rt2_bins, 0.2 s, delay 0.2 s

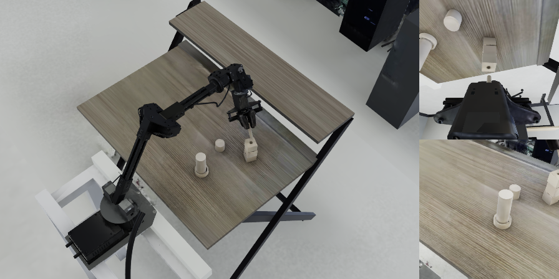R 403 -64 147, -16 -55 -82, 95 -31 2, 7. Camera -183 -590 1283, 35 41 -84, 76 -65 -1

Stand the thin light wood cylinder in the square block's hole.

0 128 128 128 128 128 128 255
